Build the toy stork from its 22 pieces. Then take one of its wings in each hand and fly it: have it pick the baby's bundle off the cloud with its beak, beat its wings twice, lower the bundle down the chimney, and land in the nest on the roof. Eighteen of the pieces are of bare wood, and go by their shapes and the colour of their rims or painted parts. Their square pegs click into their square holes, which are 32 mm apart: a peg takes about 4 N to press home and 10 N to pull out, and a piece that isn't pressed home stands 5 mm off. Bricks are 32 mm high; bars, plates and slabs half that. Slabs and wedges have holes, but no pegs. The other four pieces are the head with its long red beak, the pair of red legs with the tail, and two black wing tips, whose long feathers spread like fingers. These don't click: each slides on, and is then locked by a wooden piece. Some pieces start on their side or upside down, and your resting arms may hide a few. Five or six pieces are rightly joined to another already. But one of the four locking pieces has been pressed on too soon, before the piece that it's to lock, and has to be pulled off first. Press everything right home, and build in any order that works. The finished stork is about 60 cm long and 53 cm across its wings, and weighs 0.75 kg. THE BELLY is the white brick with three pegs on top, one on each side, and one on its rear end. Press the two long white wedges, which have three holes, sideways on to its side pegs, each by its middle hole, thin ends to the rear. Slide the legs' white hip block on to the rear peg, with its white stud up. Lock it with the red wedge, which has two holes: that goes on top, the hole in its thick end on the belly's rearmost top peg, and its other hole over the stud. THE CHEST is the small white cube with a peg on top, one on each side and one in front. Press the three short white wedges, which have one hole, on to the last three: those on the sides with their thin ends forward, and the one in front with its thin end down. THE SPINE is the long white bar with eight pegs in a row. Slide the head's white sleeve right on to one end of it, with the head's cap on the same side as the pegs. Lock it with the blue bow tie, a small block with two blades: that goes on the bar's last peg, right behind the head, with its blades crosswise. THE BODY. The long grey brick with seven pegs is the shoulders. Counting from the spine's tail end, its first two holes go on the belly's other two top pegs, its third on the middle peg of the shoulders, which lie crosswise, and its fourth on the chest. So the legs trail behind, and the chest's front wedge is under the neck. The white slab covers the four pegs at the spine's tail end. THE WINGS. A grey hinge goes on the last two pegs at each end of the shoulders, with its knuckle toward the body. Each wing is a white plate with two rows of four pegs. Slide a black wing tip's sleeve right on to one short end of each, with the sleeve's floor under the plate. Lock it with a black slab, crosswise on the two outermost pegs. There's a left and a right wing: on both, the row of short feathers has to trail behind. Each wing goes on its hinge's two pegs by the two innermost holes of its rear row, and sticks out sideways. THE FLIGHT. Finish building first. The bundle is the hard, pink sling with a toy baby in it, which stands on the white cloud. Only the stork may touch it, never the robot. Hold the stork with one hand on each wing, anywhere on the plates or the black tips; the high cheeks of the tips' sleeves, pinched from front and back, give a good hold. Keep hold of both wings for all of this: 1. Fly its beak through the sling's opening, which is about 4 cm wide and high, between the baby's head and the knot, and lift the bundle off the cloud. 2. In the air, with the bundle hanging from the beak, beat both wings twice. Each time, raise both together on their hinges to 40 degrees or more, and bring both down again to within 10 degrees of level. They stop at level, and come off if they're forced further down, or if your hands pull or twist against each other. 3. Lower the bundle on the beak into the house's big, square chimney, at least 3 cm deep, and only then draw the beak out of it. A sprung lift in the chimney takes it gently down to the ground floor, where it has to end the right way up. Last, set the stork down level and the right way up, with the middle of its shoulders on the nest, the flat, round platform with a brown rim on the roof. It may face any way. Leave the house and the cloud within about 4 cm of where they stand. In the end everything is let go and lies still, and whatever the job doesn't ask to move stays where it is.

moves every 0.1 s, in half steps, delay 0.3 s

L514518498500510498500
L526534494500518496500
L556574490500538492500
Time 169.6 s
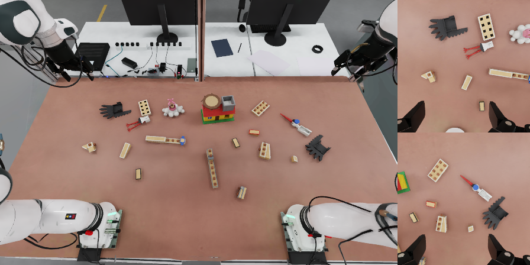C564 R644633383495600503599505488088e634589266 L376637380496600497600504508088e370589266

L582608484500554488500
L600636474502566486488
L604648466504570484488
L602650458506570484466
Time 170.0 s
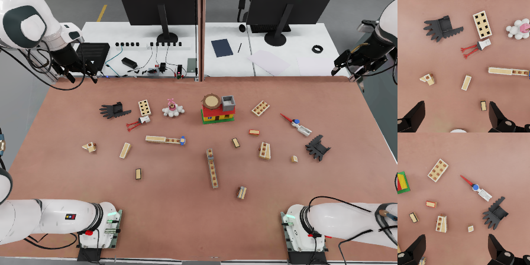C564 R644633383495600503599505488088e634589266 L380642381497600496600503498088e370589266

L600646454506570482477
L596644454508570482475
L596642458508570484492
L594642462510568484500
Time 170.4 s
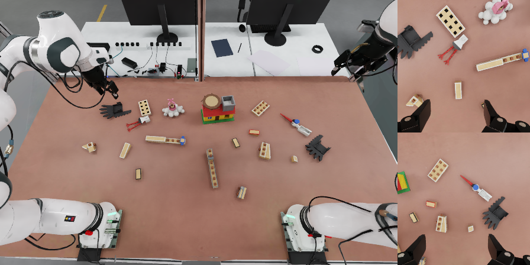C564 R644633383495600503599505488088e634589266 L396665380503600496593496463068e371589265

L596644466510568484500
L598648470510568484500
L598652474510568484500
L598654478512566484500
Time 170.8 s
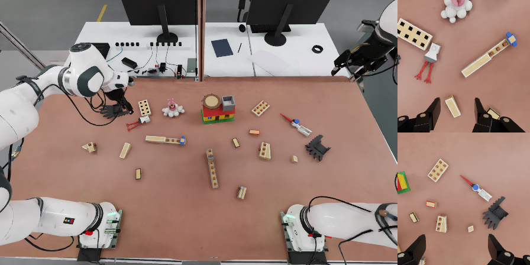C564 R644633383495600503599505488088e634589266 L410687375509600497573491433051e373589266

L596654480512566484500
L596654480514564484500
L594654480514564484500
L592652482514562486500
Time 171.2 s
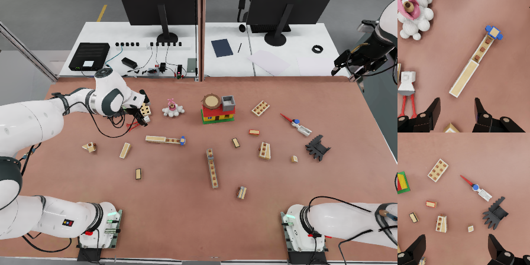C564 R644633383495600503599505488088e634589266 L424710371515599497545491411051e376591273

L590650482514560486500
L574622488512548488500
L560596492510536490500
L538552500506520492500
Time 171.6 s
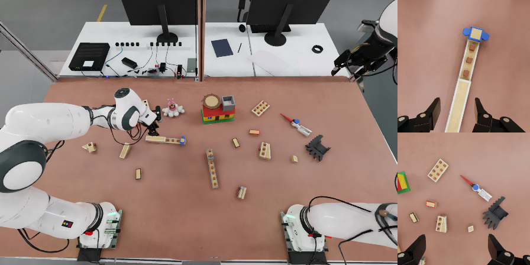C564 R644633383495600503599505488088e634589266 L437733368521598498513495401051e381596286

L524516508504510494500
L516494510502506496500
L512486508
L510488504
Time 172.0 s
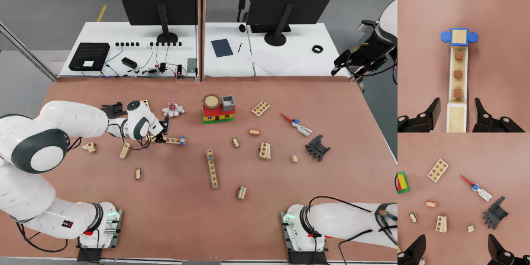C564 R644633383495600503599505488088e634589266 L445749365524597497495498400051e385603297

L508490500
L506492498
L504494498
L500494498
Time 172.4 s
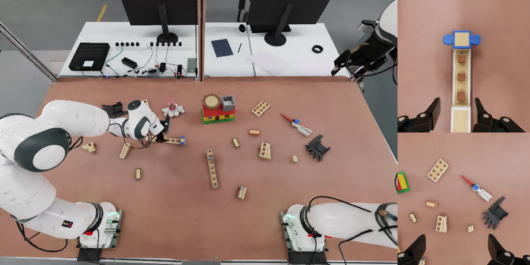C564 R644633383495600503599505488088e634589266 L446749367524597498494499400051e385603298

L498496498
L498496498
L496496498
L498496498
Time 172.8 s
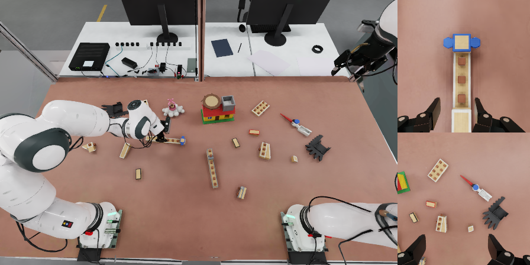C564 R644633383495600503599505488088e634589266 L447748367525597498493500400051e385603298

hold
hold
hold
hold
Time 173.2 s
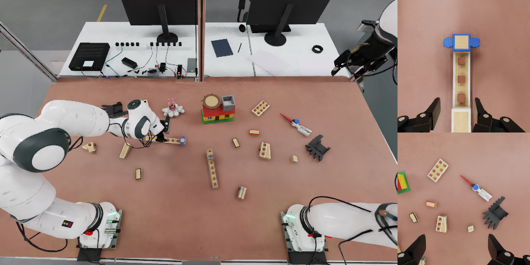C564 R644633383495600503599505488088e634589266 L446748367525597498493499400051e385603298

hold
L502506494
L504508490
L506522490
L508536492
L512554494
L518570498
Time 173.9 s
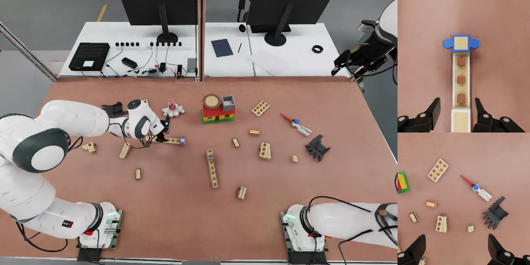C564 R644633383495600503599505488088e634589266 L447748366526597497493499400051e385603298

L520570502
L520566506
L518548510
L516530514
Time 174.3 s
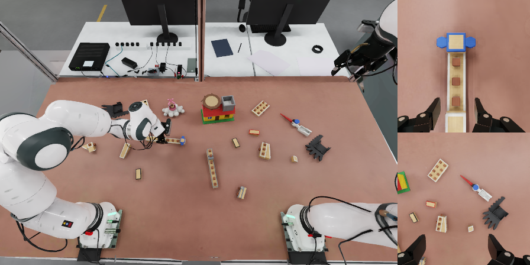C564 R644633383495600503599505488088e634589266 L447752364525597496493498400051e386605300

L514518516
L512514516
L510514514
L510514512
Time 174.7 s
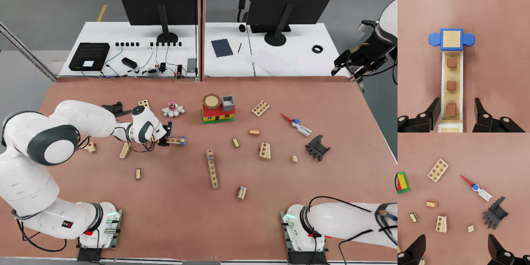C564 R644633383495600503599505488088e634589266 L448757363525597496493497400051e387608303

L508516510
L504514508
L500510506
L496504506
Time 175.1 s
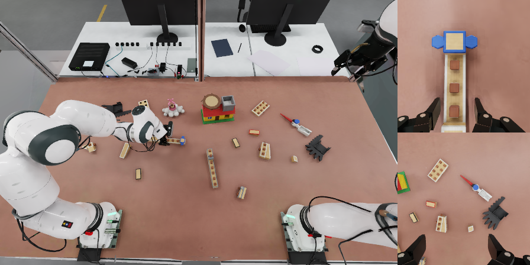C564 R644633383495600503599505488088e634589266 L449757364526597497493498400051e388608304

L496500504
L496496502
L498496498
L498496496
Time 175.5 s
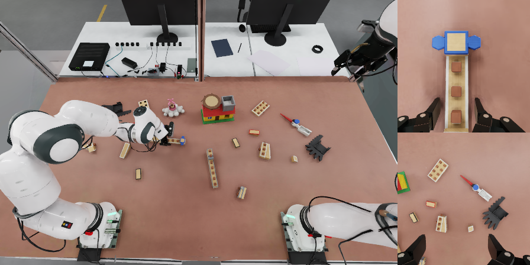C564 R644633383495600503599505488088e634589266 L450760365526597497493499400051e389610305

L498496496
L498496496
L498496496
L498496496
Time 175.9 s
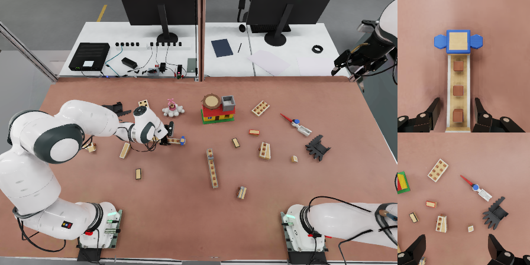C564 R644633383495600503599505488088e634589266 L450759366526597498493499400051e389610305

L498496496
L498496496
L498496496500500500460
L498496496500500500460
L498496496500500500460
L498498496500500500465
L498498496500500500468
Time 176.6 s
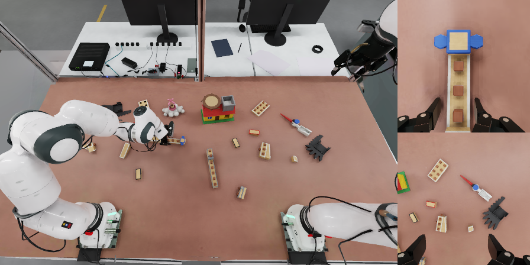C564 R644633383495600503599505488088e634589266 L450759366525597498493499400042e389610305

L498498496500500500468
L498498496500500500468
hold
hold
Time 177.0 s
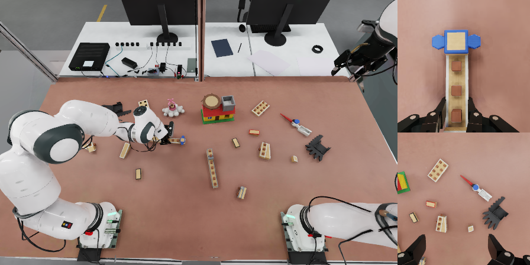C564 R644633383495600503599505488088e634589266 L450759366525597498493499400032e389610305

hold
hold
R480512496498502500500 L502488504
R458524492496502502500 L504476506
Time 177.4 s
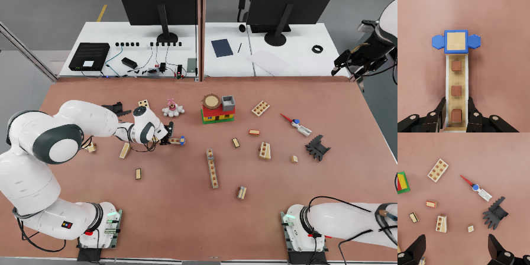C564 R644633383495600503599505488088e634589266 L449759365525597498493499400032e389609305

R412550484492506504500 L508448496500494500490
R372570476490510506500 L512426486498488502490
R344588470488514506500 L532422444498460504490
R332596462488514508500 L550426410498436506490
R382568466492512506500 L540450416498446506490
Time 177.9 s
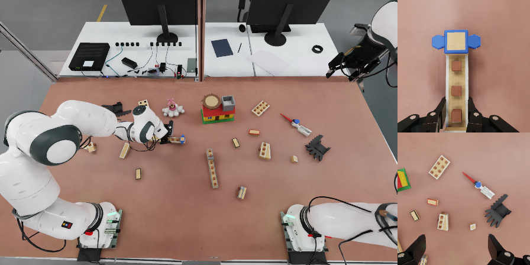C564 R638637382495600500599505487088e633589266 L450756366526597499495500400032e389607302

R386566462492512508500 L542470412502442506490
R430536472496510508500 L528486436504448504490
R410550468494512508500 L530498436504440504490
R432534474496510506500 L532500440504442502490
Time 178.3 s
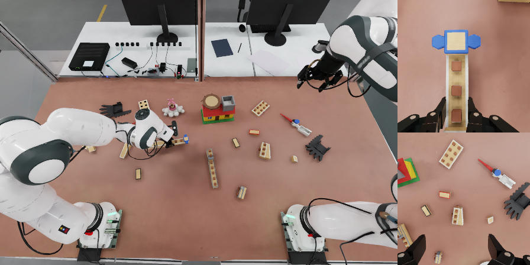C564 R616651379494600493598505483088e631589266 L458746355523597503521498402032e391601291

R402552470494512506500 L542504434504438500490
R424538478496510506500 L542504438504442498490
R400556474494512506500 L544506434506440498490
R426540482494510506500 L540506442506444498490
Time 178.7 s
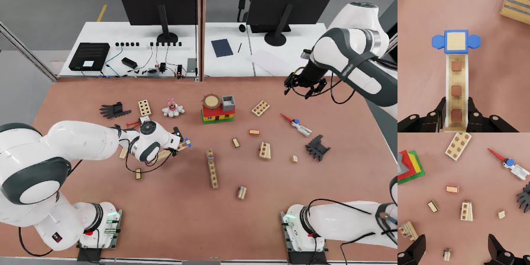C564 R607657376492599489598506480088e630589266 L462745345519598509547499412032e395598283

R402560480492512506495 L540524444508444496490
R378576478488512508495 L542542446508446494490
R352594474486514508500 L530562470506462496490
R338606472484514506500 L518580494506480500490
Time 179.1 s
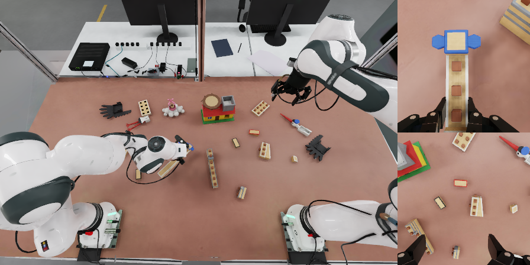C564 R593665372490599486597507476088e628589266 L470746331515598517575500434032e402598274

R336610472484516506500 L508576520506492502490
R338608472482516506500 L506564534506496502490
R342606474482516506500 L512544534
R342606474482516506500 L520530530
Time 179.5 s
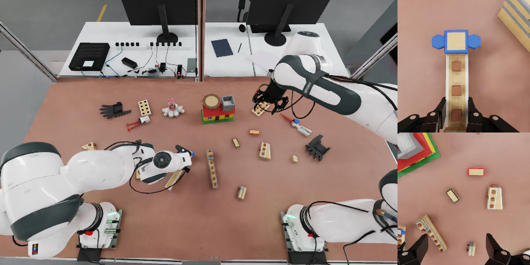C564 R576676369487597482596507472083e625590270 L474751321513597520586499449032e409600268

R340604478482516506500 L522518526
R336602480482516506500 L520514524
R334600482482516506500 L518512524
R332602482482514506500 L516512524
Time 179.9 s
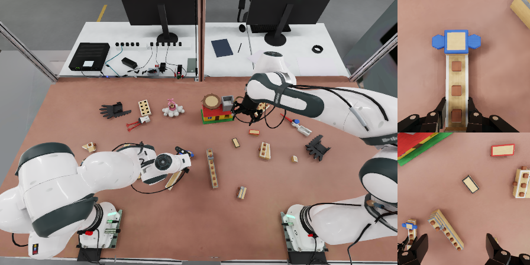C564 R553694363484595475594506466083e619594280 L472758323512597521587501450032e415604269

R332602484480514504500 L516512524
R332604484480514504500 L518512522
R330606486480516504500 L516512520
R330610486480516506500 L510512514
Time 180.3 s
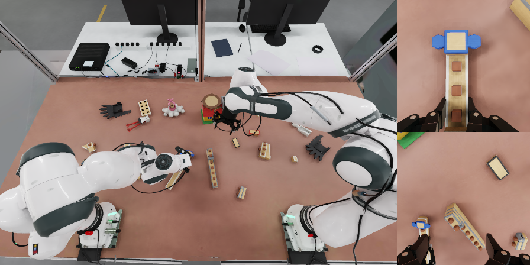C564 R527713357481593468591505460083e609603293 L473758323512597521587500450032e415604269

R342610484482514504500 L506508508
R354610482484514504500 L502504504
R390588484488512504500 L498504500
R420566486490510504500 L496504500
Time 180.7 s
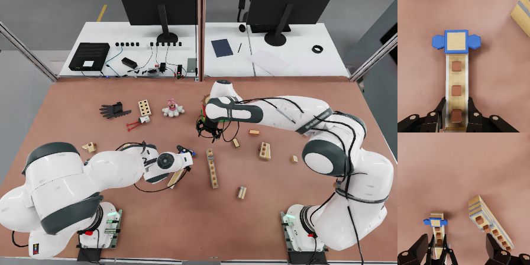C564 R505730353479590461589501455083e597617304 L475759325512597523587500451032e417606270

R450530496494508504500 L496504500
R470502502496506504500 L496504500
R478486506496506504500 L496504500
R482482504496506504500 L496504500
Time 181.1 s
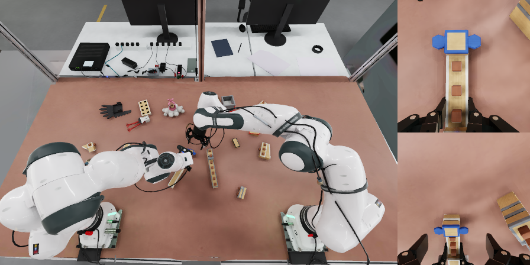C564 R491745349478588457588499453083e588631309 L475759326512597523587500451032e417606270

R486486500496506502500 L496504498
R488488498496506502500 L496502498
R490492498 L496502498
R494494498 L496502498
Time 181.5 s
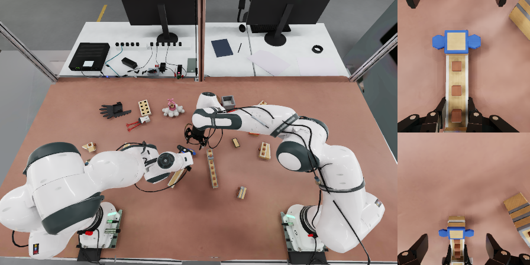C564 R489746350477587457588500452083e587633310 L475759326513597523587500451032e417606270

R498496498 L496502498
L496502498
L496502498
L496502498
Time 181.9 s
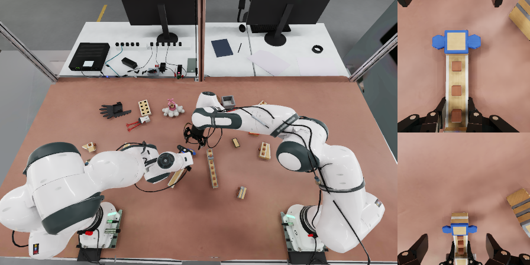C564 R488745350475587457587500450083e587633310 L475759326513597523587500451032e417606270

L496502498
R498514488 L496502498
R494530478500496500500 L496502498
R488544470 L496502498
R486556468 L496502498
R486556476 L496502498
R488550482 L496502498
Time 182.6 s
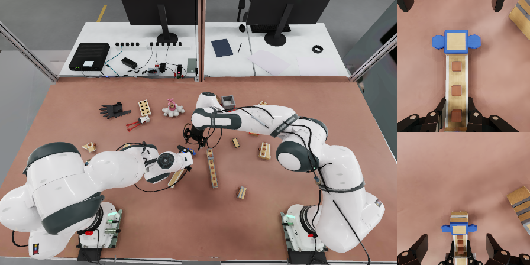C564 R487746348475586456587500450083e587633310 L475759326513597523587500451032e417606270

R492534490 L496502498
R494520496 L496502498
R496510502506498502500 L496502498
R498506504506498502500 L496502498
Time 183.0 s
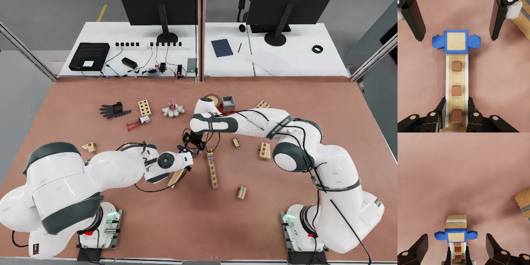C564 R486753344476586454587498451083e585636310 L475759326513597523587500451032e417606270

R498506504506498502500 L496502498
R498506504506498502500 L496502498
R498506502 L496502498
R500506498 L496502498
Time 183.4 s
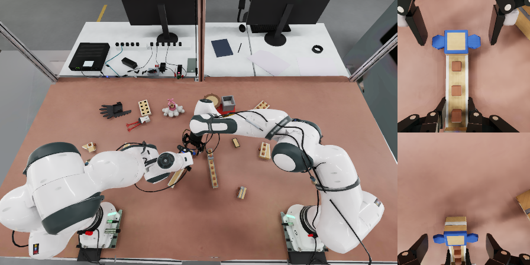C564 R486754343476586454587498451083e584637310 L475759326513597523587500451032e417606270

R504506498 L496502498
R506504498 L496502498
R508502500 L496502498
R506498502 L496502498
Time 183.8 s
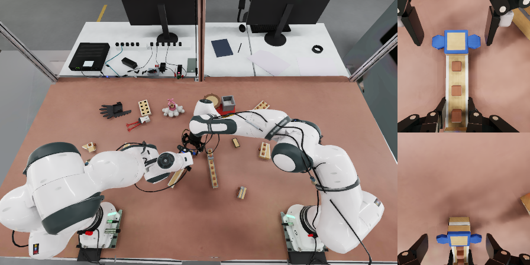C564 R485754344475586456587500451083e584637310 L475759326513597523587500450032e417606270

R506498504 L496502498
R504496502 L496502498
R502496500 L496502498
R502494500 L496502498
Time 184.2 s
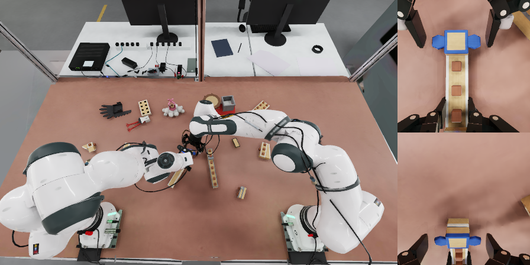C564 R485755343475586456587500452083e584637310 L475759326513597523587500450032e417606270

R502496498 L496502498
R502498498 L496502498
L496502498
L496502498
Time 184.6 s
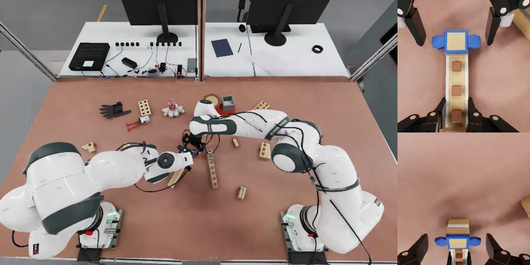C564 R485755344475587456588501452083e584637310 L475759326513597523587500450032e417606270

L496502498
L496502498
L496502498
L496502498
R500498500498500500460 L496502498
R500498500500500500460 L496502498
R500498500498500500460 L496502498
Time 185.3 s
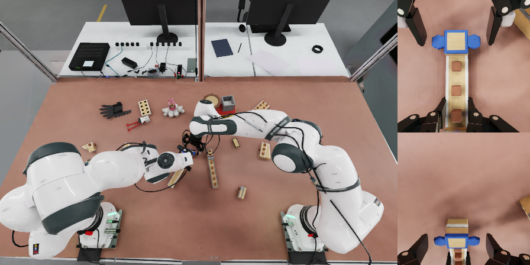C564 R485755344476587456588500452083e584637310 L475759326513597523587500450032e417606270

R500498500498500500460 L496502498
R498500500500500500460 L496502498
R498500500500500500460 L496502498
R498500500500500500460 L496502498
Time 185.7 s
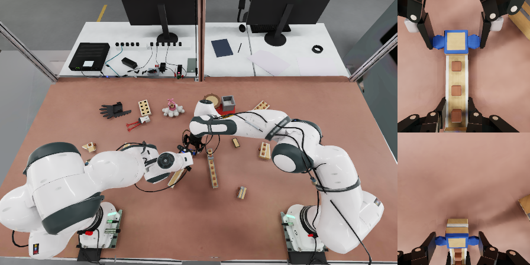C564 R485755344476587456588500452063e584636310 L475759326513597523587500450032e417606270

L496502498
L496502498
L496502498
L496502498
R494486500500500502490 L480528492498498506490
R488470502 L466554484496498512490
R488470502 L466556484496498512490
R484458502498502504490 L462562482496498514490
R480446504498502506490 L458568480496498516490
R478438504498502506490 L458568480496498516490
R474430504498502508490 L458568480496498516490
R472426504498502508490 L458568480496498516490
R472438504498504508490 L458568480496498516490
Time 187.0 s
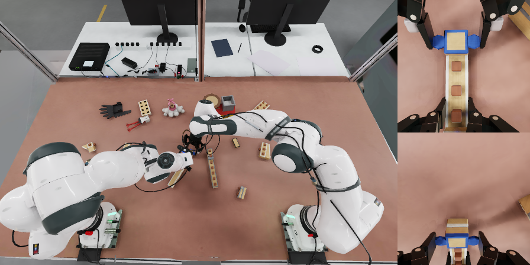C564 R485754344476587456588500452063e584636309 L475759326513597523587500450032e417606270

R482466500498502504490 L458568480496498516490
R490488498 L458568480496498516490
R492500498 L466556484496498512490
R492502498 L472546488496498510490
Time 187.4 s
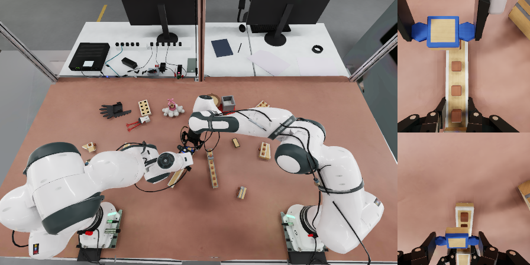C564 R483745345473586457588503452063e585633308 L475759326513597523587500450032e417606270

R492502498 L476538490498498508490
R492502498 L480532492498498508490
R492502498 L484526492498498506490
R492502498 L486522494
R494502500 L490516496498500504490
R496502504 L492512496
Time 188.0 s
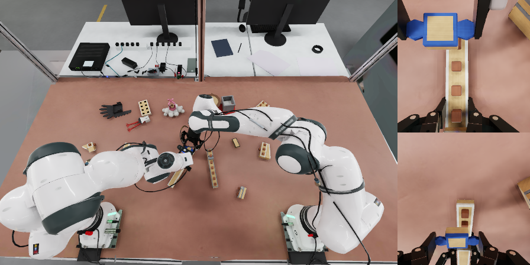C564 R483744344473586457588503452063e585632308 L475759326513597523587500450032e417606270

R496500506 L496506498500500502490
R498500506 L496506498
L496506498
L496506498
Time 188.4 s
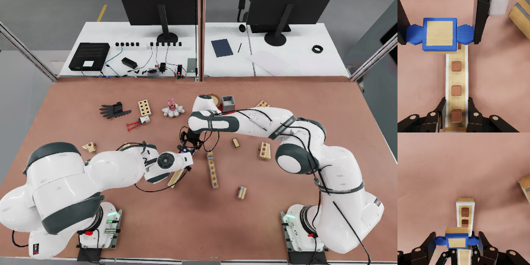C564 R482744344473586456587503451063e585633308 L475759326513597523587500450032e417606270

L496506498
L496506498
L496506498
L496506498
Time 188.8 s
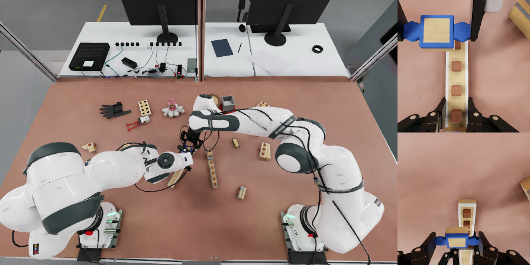C564 R482744345472585456587503451063e585633309 L475759326513597523587500450032e417606270

L496506498
L496506498
L496506498
L496506498
L496506498
L496506498
L496506498
R500486500 L494490500500498500490
R500472500 L494474502
R522450494 L468444510498486500490
R544432486 L444412520498476500490
R570448458500502496490 L406382528496458500490
R592470428 L384360524494444496490
R552516408502500494490 L366354514492434494490
R504554400504500494490 L358362504490430490490
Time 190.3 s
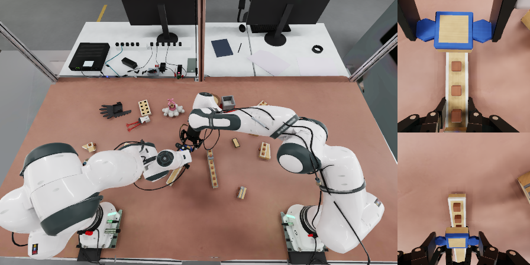C564 R482739345472585456587503451063e586630308 L470757331509597525589504455032e415604269

R460580418506500496490 L354378500490428488490
R434594440 L354390498490428486490
R446594472 L358400504492428484490
R466592498 L362404512498430482490
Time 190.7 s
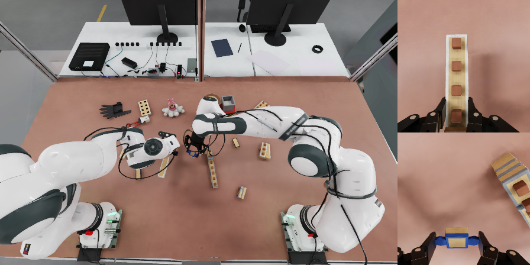C564 R488740333475586455587500451063e589623304 L450739341497596529598508484032e396594266

R484576516 L388420514502442484490
R494558524 L414436508504452486490
R496538522 L456456498504470488490
R496522518506498502490 L484470492504482492490
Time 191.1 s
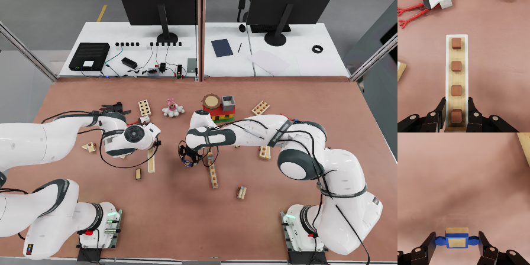C564 R481753325476586455587499451063e583629304 L427728345489596525598506518032e366590270

R496512516506498502490 L500478492506490496490
R498508514508496502490 L504482492506492496490
R498508514508496502490 L504482494506492496490
R500508512506496502490 L500482496506494496490
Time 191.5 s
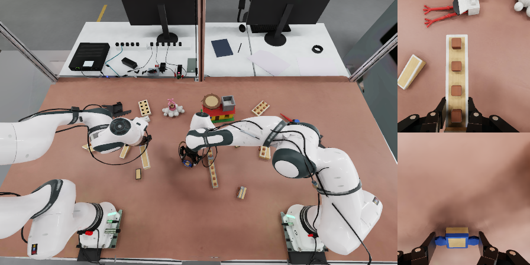C564 R480758326475585454586498450063e581634305 L418723346490597522595503531032e353591268

R500508512506496500490 L500482496504494496490
R502508510506496500490 L500484496502496496490
R502508508506498500490 L500488496
R500508504 L500492496
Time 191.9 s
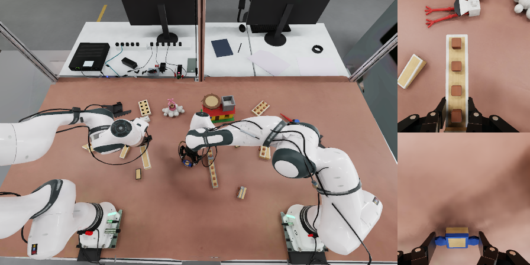C564 R480758327475586455586499450063e581634305 L419723346489596524594503533032e352591268

R502506502
R502506502
R504506502
R504506502 L500504502
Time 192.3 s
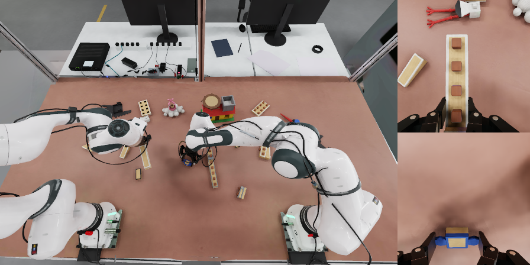C564 R480758328475586456587500450063e581634305 L419721345491596525594500534032e349591267

R504506502 L500504504
R504506502 L500504504
R504506502 L500504504
R504506502 L500504504
R504506502 L500504504
R504506502 L500504504
R504506502 L500502504
R504506502 L502502504
R504506502 L502500506
